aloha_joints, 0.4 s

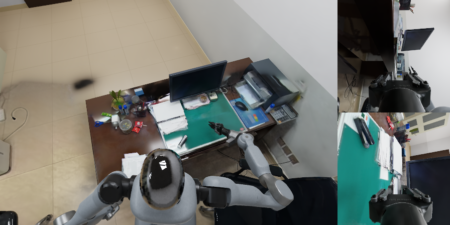R joints -59 19 1 91 -23 34 -7, 526 -304 171, 63 66 -40, 40 17 90, 22. L joints 115 -47 -3 -76 -102 1 73, 137 204 9, 76 -65 0, 0 0 100, 27. Camera -110 -22 1357, 52 2 -86, 5 -100 0
[2.005, -0.814, -0.046, -1.331, -1.783, 0.014, 1.277, 0.27, -1.027, 0.327, 0.025, 1.590, -0.405, 0.589, -0.120, 0.21]

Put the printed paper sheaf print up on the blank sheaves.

[1.955, -0.808, -0.052, -1.313, -1.797, 0.059, 1.253, 0.22, -1.021, 0.325, 0.016, 1.589, -0.403, 0.587, -0.116, 0.22]
